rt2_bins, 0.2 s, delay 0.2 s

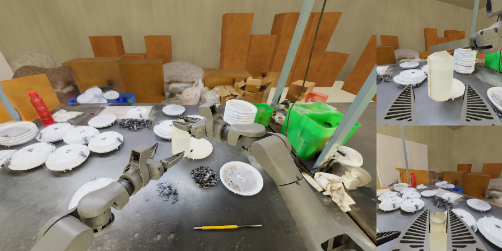R 475 69 233, 66 72 -21, 74 -68 0, 40. L 376 108 151, 89 -41 -21, -42 -91 1, 119. Base. Camera -119 25 586, 84 0 -54, 0 -100 -1

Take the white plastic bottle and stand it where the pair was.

0 128 128 128 128 128 128 255 128 128 128 128 128 128 0 128 128 128
